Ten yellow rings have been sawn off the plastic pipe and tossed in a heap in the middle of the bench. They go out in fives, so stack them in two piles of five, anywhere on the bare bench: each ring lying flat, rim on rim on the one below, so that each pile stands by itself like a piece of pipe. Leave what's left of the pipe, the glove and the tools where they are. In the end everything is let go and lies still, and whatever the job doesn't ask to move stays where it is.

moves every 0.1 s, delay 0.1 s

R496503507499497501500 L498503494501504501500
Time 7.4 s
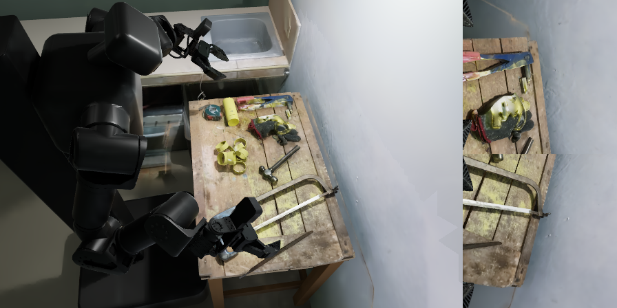C555 R531721343571560537547500412095e413709329 L502721505580559493491500400095e385708478

R491505514498494501500 L495506488501507502500
R482510530496488503500 L489515474502514506500
R474516542495484504500 L485521463504521508500
R469519550495481505500 L483524457504525509500
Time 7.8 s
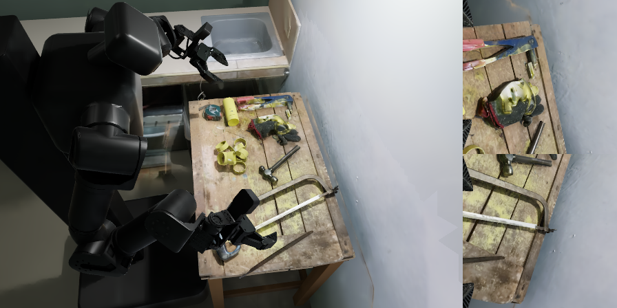C555 R526724351565563543557498418095e412707325 L499724498576563483476503403095e381705482

R466520552494480506500e501486469 L481526456504525510500
R466519552493479505500e512488467 L480526456505525509500
R466519552493479505500 L480526455505526509500
R467520552494479505500 L480525456504525510500e509479539
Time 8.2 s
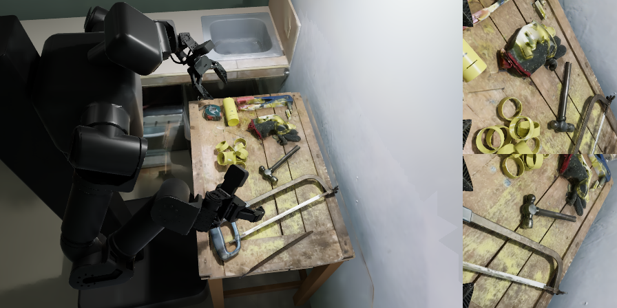C555 R513732373546571553578497437095e414703315 L492733480557573463442504419095e376697495

R469517553494479504500 L482523459504524509500
R471517549493480504500 L488516470503517506500
R474514548494480503500 L492510481502511504500
R484509534496486501500 L497504491501505502500
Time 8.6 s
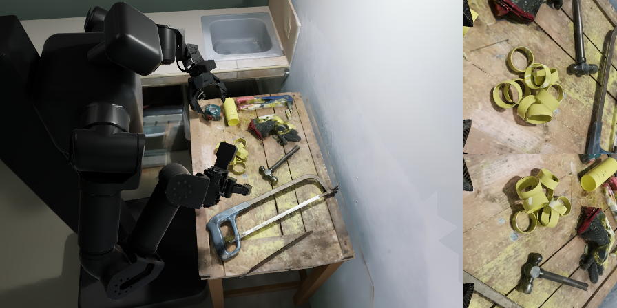C555 R500740394524579557593499462095e428702309 L485741465537580453421501438095e381691507

R491506522497491501500e523504509 L500501498
R497503510499496500500
R499500505
R500501500
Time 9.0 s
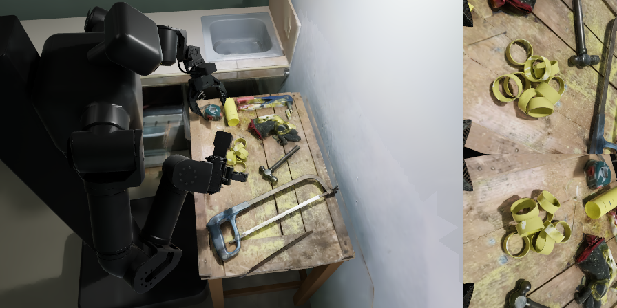C555 R496742402517581557596499473095e438704311 L485742464535581453420500441095e383690509

hold
hold
L500506497498500497468
L500511494495499494468
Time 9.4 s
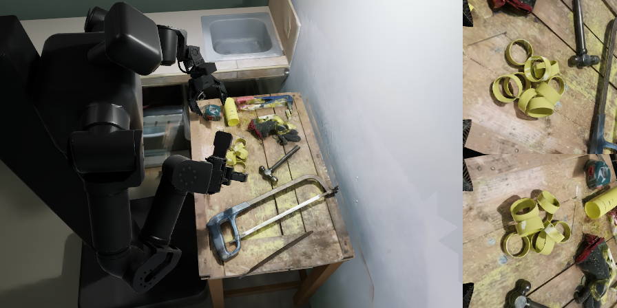C555 R496742402517581557596499473095e437704311 L485742464536580452419501441093e381691507

L497525488490497490473
L497534483487495485487
L492542481485494485500
L492542480484495485500
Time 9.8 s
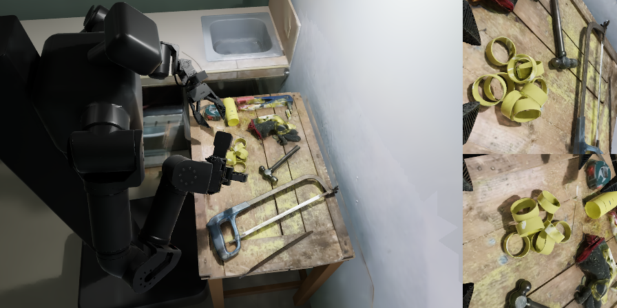C555 R496742402517581557596499473095e437704311 L487750458553563443422509438064e370692495

L493533485488497490500
L495523491493497495500
L501507496497498497500
L500503498
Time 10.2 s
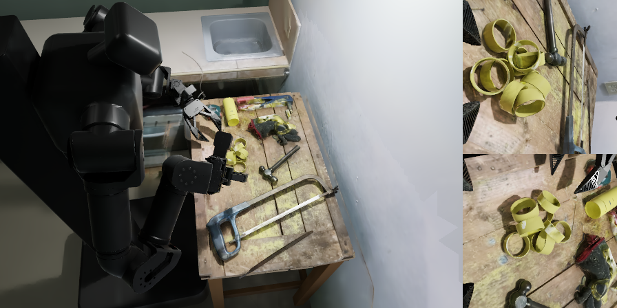C555 R496742402517581557596499473095e437704311 L485762452563547438426510433063e366695485

hold
hold
hold
R499501501499497498469 L504501496
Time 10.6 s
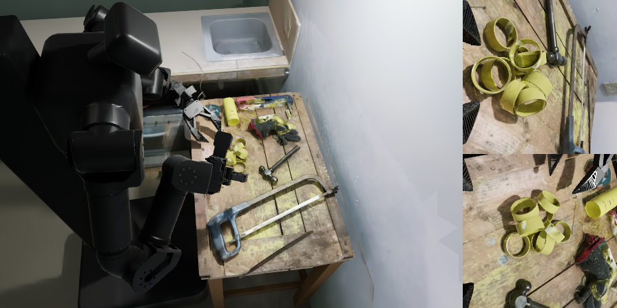C555 R496742402517581557596499473095e437704311 L485762452563547438427510433063e367695485

R499502503498494496469 L508504492
R497505506497488491473 L513509487
R497506509496484486487 L517512484
R493510508495481485500 L514509487
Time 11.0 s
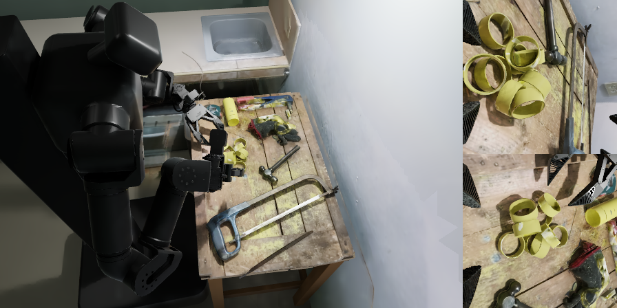C555 R497743405519580557598488485065e439701308 L489765448563546438427510433063e369698484

R493510510495479485500e506487483 L510506491
R494510508495480484500e509488486 L505504496500500500480
R493510509495480485500 L502501498500500500480
R494511508494480484500 L501500500500500500485
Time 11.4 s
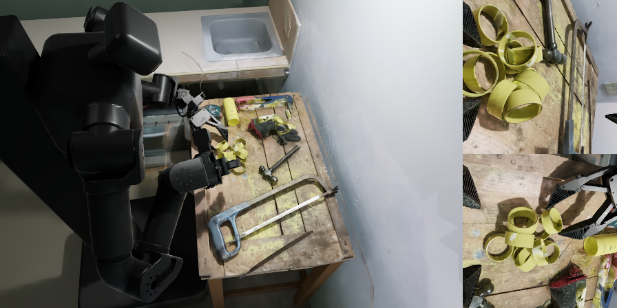C555 R495746410521579558592465515064e441696301 L492767445563546438427510433055e373701482

R496509510495480483500 L500501500500500500493
R495510510495479484500 L500493500500500500493
R497509509494480484500 L500485500500500500493
R497509509495480484500 L497485507505500505490
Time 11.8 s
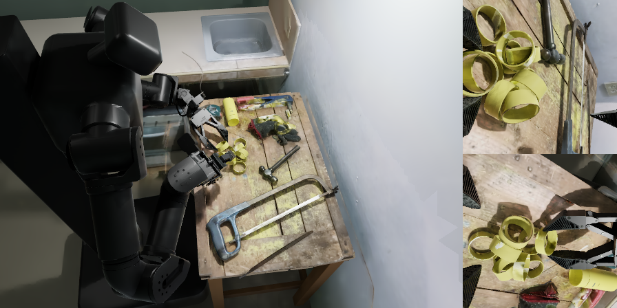C555 R493749414523577559572446543064e447692298 L492765445563546438427510433051e372700483

R495509511495479484500 L494491514509500511490
R498509509495480483500 L492494519513500514490
R497508510495480483500 L491500523517500517490
R498508509495482484500 L492500523517500519490
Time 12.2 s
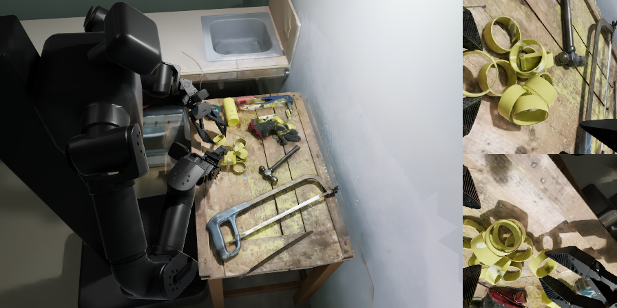C555 R491752420524576561540435565064e453690298 L489764452553567447426506433051e373698488

R498507510496483486500 L494498521516501518490
R499505508497487490500 L495499521516501516490
R501503505498492493500 L495502521515501516504
R501501503500496496500 L497503515510501511490
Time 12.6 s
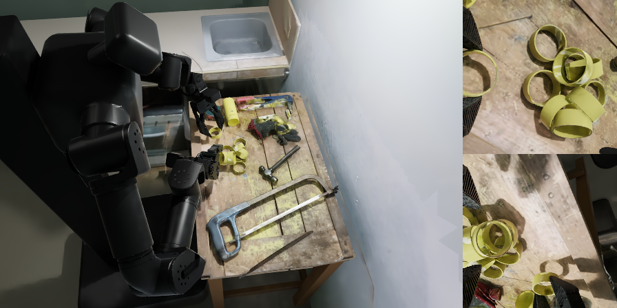C555 R490755423524575562513434574064e457690299 L484766463530590467425501433051e386700499

L501504512506501505493
L498504506502501503493
L500501503501501501493
hold
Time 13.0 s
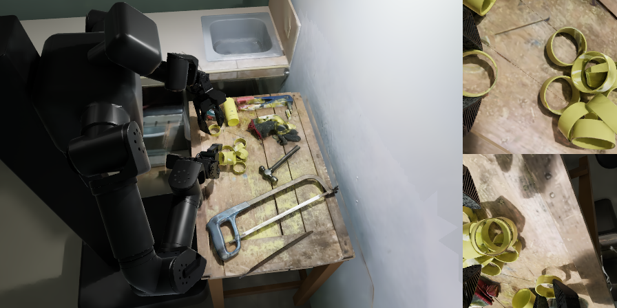C555 R490755424524574563510434574064e457690300 L483767467523594474425500434051e395699505

hold
hold
hold
R501504504498501499500 L500505501
R502508508497502498500 L500509500
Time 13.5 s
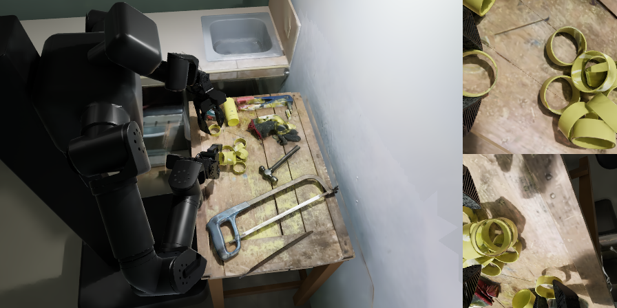C555 R490755424525575562510435575064e458691300 L483768467522594474424500435051e396699505

R503512515 L499509499
R505518517 L499507499
R505514514 L499503500500499499514
R503509511 L500501500500499499513
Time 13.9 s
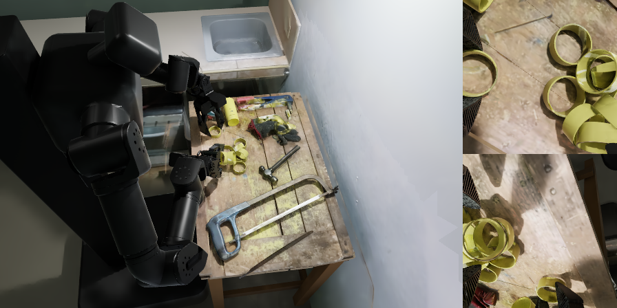C555 R492761428527575560510436576064e458695306 L483771467522594474424500435052e395700504

R501504507501500499480 L500500499500500500510
R500501503501500499480
R499500501500500501485 L500491500
R499500500500500501493 L499483500
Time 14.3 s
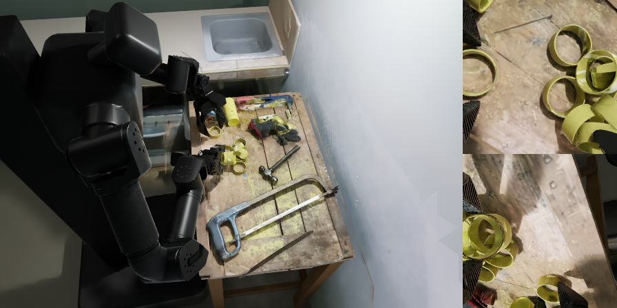C555 R493762430527575561509435576051e458697308 L483770467523594474425500434062e394700503

R496493499500500500493 L508482494495505493500e483498495
R492487499500500500493 L514485488490509486500e467497486
R493486496501505506490 L511493489487509484500
R496488491502510512490 L513496490486510482500
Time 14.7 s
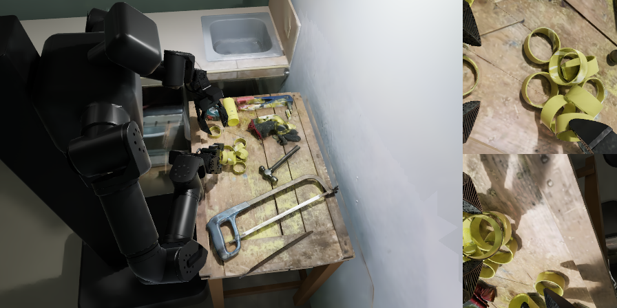C555 R491759430527575560512436576051e458696307 L488763462532587462418505442062e388699502

R501492487503515516490 L514498491486510482500
R502496485504517519490 L514499491486510482500
R502498484504518520490 L515498490486510482500
R504498483504518519490 L517498490486510482500
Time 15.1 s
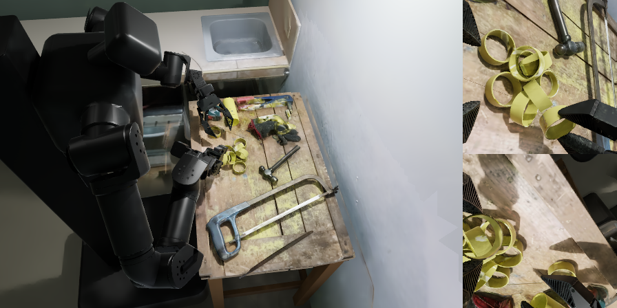C555 R491757424520578559543439567051e454696304 L494760455545564438413518455062e382698498

R503498483504518520490 L519497490487510482500
R504498483504518520490 L518498488487510482500
R504497483504518519490 L514498491490508487500
R505498483503518519490 L511500495494505493500
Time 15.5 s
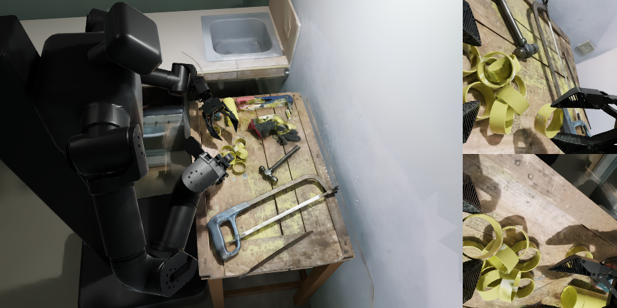C555 R492757417512580559575454547051e450695302 L500759450547538420413533464062e391703497

R504498483503518520490 L507498498497502496500
R504497485504518520490e481505501 L503499498
R504499484504518519490e479507502
R503502483504519520490
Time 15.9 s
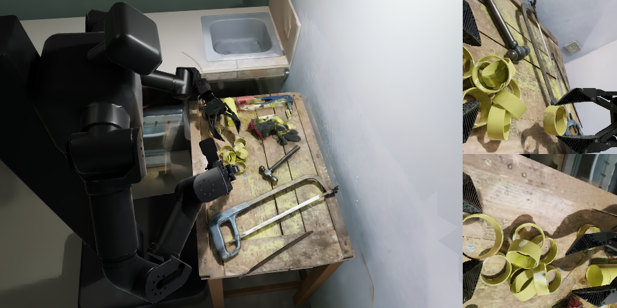C555 R494757410504579561595477523051e444696301 L502759449547532418413535465062e397705496

R504515479503516517490
R505526476503513514490
R502527480501507508490
R501522487500503502490
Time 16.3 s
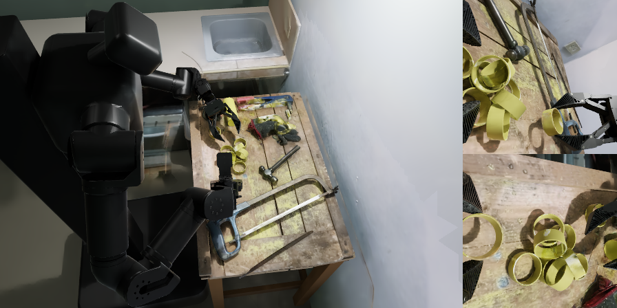C555 R495763402500577564600498503051e438697302 L502759449547532418413535465062e397705496

R499511495
R499504498
hold
hold
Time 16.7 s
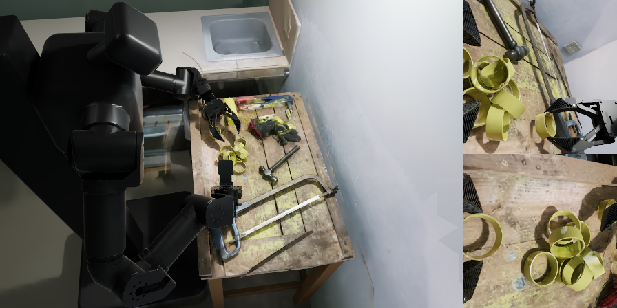C555 R495767400500577564600499501051e436697302 L502758449547532418413535465062e397706496

R500505500 L503502495
R501511500499500500490 L506504490499500499500
R499511500 L510508483
R500506502 L513510479
R501503501501500500514 L511507483
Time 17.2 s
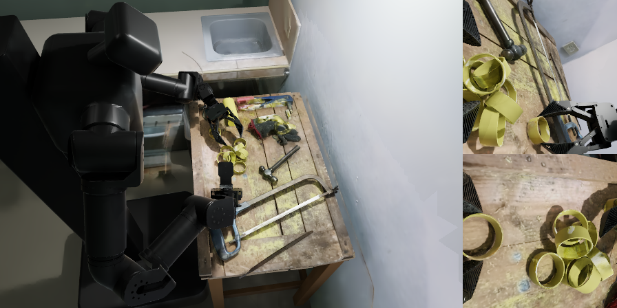C555 R495771399500578563600499501051e436698302 L505760444547531417414536464062e399707493

R501501501501500500513 L507505489
R501499500500500500511 L503503496500499500481
L501502499500500500481
R500491501 L499502500500500501485
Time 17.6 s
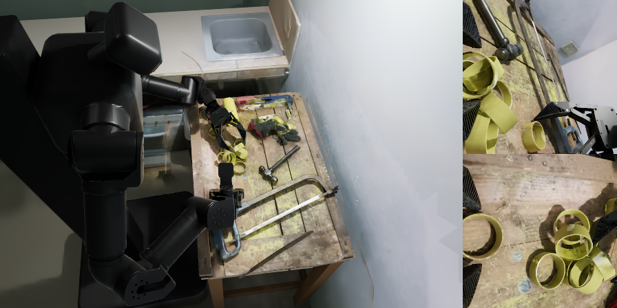C555 R495772400500577564600499501062e436698302 L508761439548530417414536464055e402709491

R500483501 L499502500500500501493
R501468497501501500500 L499495500501500500493
R500458493 L499487500501500500493
R500465493500501499500 L495486506505499505490
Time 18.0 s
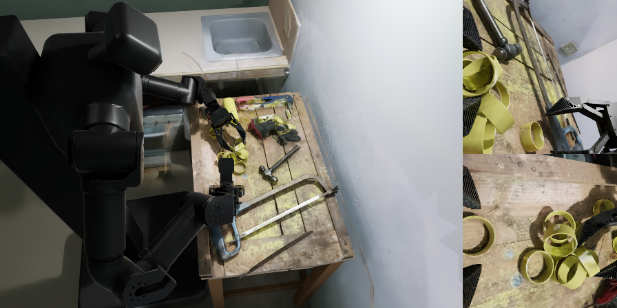C555 R495762399500577564600500500063e436696301 L508760439547530417414536464051e400708491

R500475495500501500500 L491490510510498509490
R498488497 L485495513516497512490
R500496498 L481500516519496515490
R498500499 L479499516519497516490
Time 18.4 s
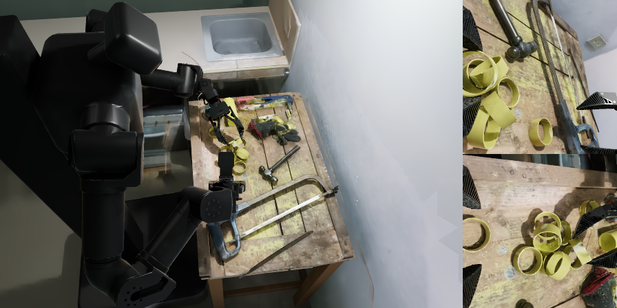C555 R496754397501577564600500499063e436694298 L504758444544552427410529466051e393704496

L480499516519497516490
L482499516519496515490
L482499513518497515490
L483498513518497515490
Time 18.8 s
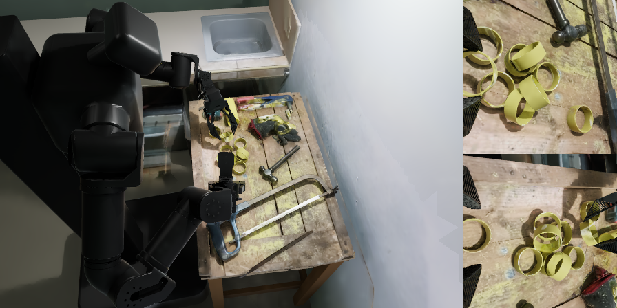C555 R496754397501577564600500499063e436694298 L495760452532580449407515466051e392701501

L485498513519497515490
L485499512518498514490
L486501512517498513490
L489504510511499509490
